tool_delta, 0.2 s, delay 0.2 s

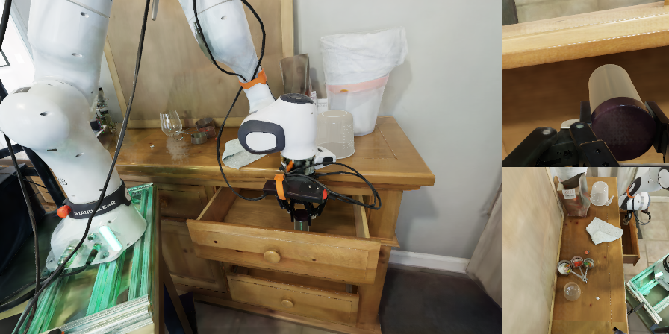R 91 462 541, 2 100 5, -90 0 43, 44. Camera 349, -5 46 89, 99 11 0

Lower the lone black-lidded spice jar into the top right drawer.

R491488551500498499459
